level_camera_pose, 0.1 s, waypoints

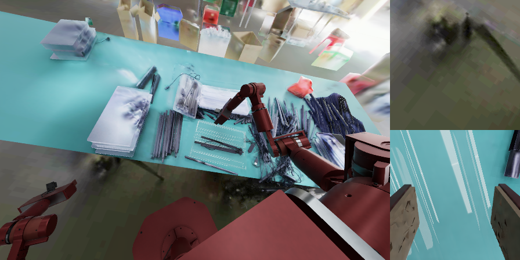R 232 652 492, -18 98 12, 47 -2 88, 38. L -534 768 105, -26 79 55, 89 -2 45, 74. Base. Head -28 60. Camera 742, 11 84 53, 99 -13 0
R558663373482598512547498588038 L367692276474579555589498545074 B500500500 E500500

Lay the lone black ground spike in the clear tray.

R555661384478596516555499584026 L366692276474579555589498545074 E502499
